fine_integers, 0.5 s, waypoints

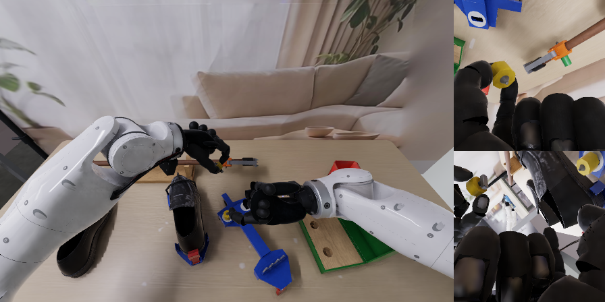R 385 -43 181, 10 56 -82, 9 -83 -55, 33, tips -16 -129 202, 4 -172 205, -4 -124 119, -5 -129 104, 21 -117 96. L 488 11 228, -30 -55 -78, 94 -32 -14, 19, tips -13 143 202, 7 163 189, -4 128 108, 4 136 94, 15 128 80. Camera 161 -10 622, 70 1 -72, 0 -100 -1
38455,-4299,18093,-25450,-798,-1609,3310,-1598,-12897,20205,414,-17164,20539,-390,-12354,11948,-483,-12899,10391,2056,-11739,9638,48837,1061,22795,21850,16429,-8746,1905,-1298,14303,20196,666,16342,18934,-392,12753,10774,443,13609,9414,1473,12804,7995

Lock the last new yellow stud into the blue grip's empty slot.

35609,-7126,14252,-28060,-4195,-2304,3751,-1699,-12798,20237,335,-17291,20600,-379,-12350,11958,-474,-12890,10395,2062,-11736,9645,46508,-3929,18107,23660,18863,-4711,0,-1324,14286,20203,654,16364,18949,-393,12753,10773,442,13610,9413,1484,12797,8006
